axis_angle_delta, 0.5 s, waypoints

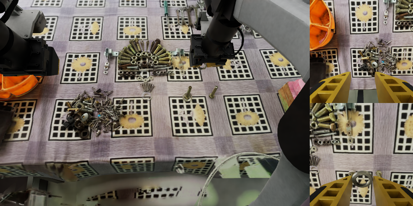R 416 -174 112, 20 2 -98, 0 -100 -2, 29. L 337 215 194, 32 0 -95, 0 -100 0, 34. Camera 59 -16 546, 47 -4 -88, -3 -100 3

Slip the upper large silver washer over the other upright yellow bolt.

right position: -5.4 -5.1 -1.7; rotation: -0.18 0.83 0.52 0.9; gripper: 2.4
left position: 0.0 0.0 0.0; rotation: -0.17 0.96 0.23 0.1; gripper: 3.5
